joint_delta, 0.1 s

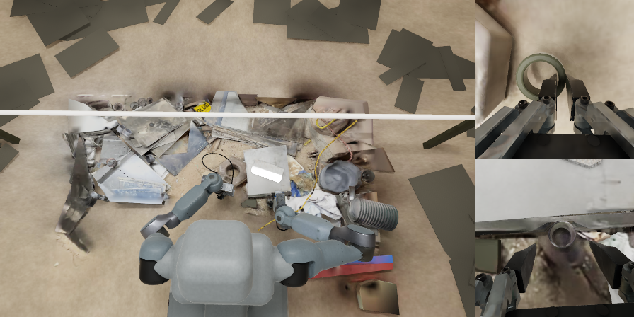R joints -43 30 -52 103 83 -7 39, 309 -255 68, 42 5 -91, 10 -100 -1, 64. L joints 47 -70 18 -82 49 29 73, 333 44 52, -4 -14 -99, -98 17 1, 10. Camera 62 -46 1572, 32 1 -95, 1 -100 -1

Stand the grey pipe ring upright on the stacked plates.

R503511500483498498494499 L492522502431509533548490
